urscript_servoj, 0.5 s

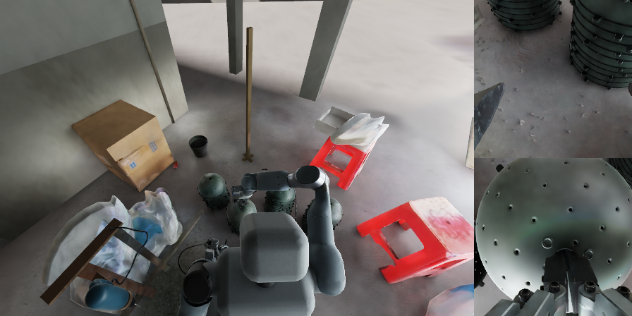R joints 44 83 -101 84 69 -37 -34, 471 49 314, 1 13 -99, 99 13 3, 3. L joints 115 -73 -28 -122 -12 15 -3, 296 208 215, 80 -12 -59, -14 -99 2, 101. Camera -110 78 1475, 66 0 -75, -2 -100 -2
servoj([0.7597, 1.4447, -1.7603, 1.4584, 1.2053, -0.6392, -0.5869]) # right
rq_move(246) # right
servoj([1.9986, -1.2752, -0.4942, -2.1370, -0.2110, 0.2545, -0.0501]) # left
rq_move(0) # left

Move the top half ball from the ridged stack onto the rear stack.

servoj([0.7641, 1.4733, -1.8110, 1.4473, 1.2506, -0.5990, -0.5565]) # right
rq_move(223) # right
